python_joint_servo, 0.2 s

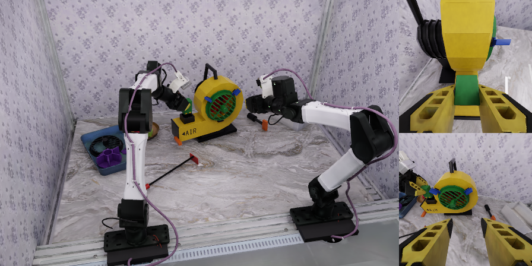R joints 24 66 46 0 6 2, 367 -162 263, 90 28 -33, 30 -95 1, 46. L joints -14 123 112 -45 44 47, 490 81 197, 24 -76 -60, -95 -31 0, 30. Camera -735 226 941, 80 -13 -58, -16 -99 0
right.servo_j([0.412, 1.147, 0.801, 0.007, 0.100, 0.029])
right.gripper.move(0.046)
left.servo_j([-0.238, 2.153, 1.950, -0.785, 0.775, 0.813])
left.gripper.move(0.030)

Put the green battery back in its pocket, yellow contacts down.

right.gripper.move(0.047)
left.servo_j([-0.238, 2.153, 1.941, -0.773, 0.773, 0.810])
left.gripper.move(0.000)
